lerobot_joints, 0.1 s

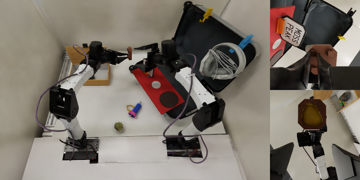R joints 22 90 89 -24 -26 102, 386 -29 358, 59 71 -39, -53 -3 -85, 85. L joints -16 103 87 -9 35 -100, 452 41 298, 56 -76 -34, 52 0 85, 13. Camera -180 5 950, 52 -2 -86, -2 -100 2
{"right_j1.pos": 22.3, "right_j2.pos": 90.5, "right_j3.pos": 88.8, "right_j4.pos": -23.9, "right_j5.pos": -25.7, "right_j6.pos": 101.7, "right_grip.pos": 98, "left_j1.pos": -16.2, "left_j2.pos": 102.8, "left_j3.pos": 86.8, "left_j4.pos": -8.9, "left_j5.pos": 34.7, "left_j6.pos": -100.2, "left_grip.pos": 14}

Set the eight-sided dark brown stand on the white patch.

{"right_j1.pos": 22.5, "right_j2.pos": 90.5, "right_j3.pos": 89.7, "right_j4.pos": -23.0, "right_j5.pos": -26.0, "right_j6.pos": 101.7, "right_grip.pos": 99, "left_j1.pos": -16.5, "left_j2.pos": 100.0, "left_j3.pos": 84.5, "left_j4.pos": -5.9, "left_j5.pos": 38.9, "left_j6.pos": -103.4, "left_grip.pos": 0}
